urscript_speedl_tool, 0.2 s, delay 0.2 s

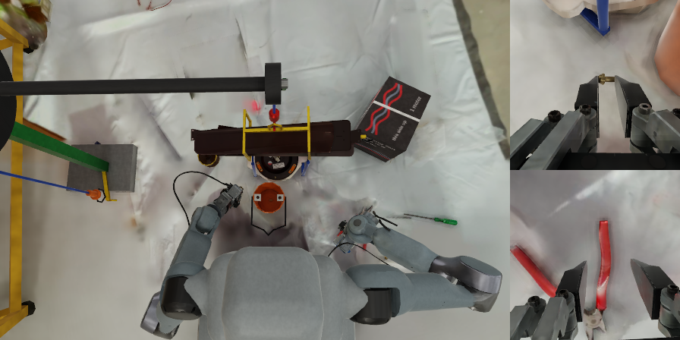R 282 1504 23, 0 100 0, -75 0 66, 40. L -159 1504 207, 35 80 49, 74 8 -66, 14. Camera 1591, -6 98 19, 100 6 0

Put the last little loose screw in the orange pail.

speedl(in_tool([0.000, 0.000, 0.000, 0.00, 0.00, 0.00]), a=5) # right
rq_move(154) # right
speedl(in_tool([0.134, 0.089, -0.091, -0.16, -0.04, 0.64]), a=5) # left
rq_move(255) # left
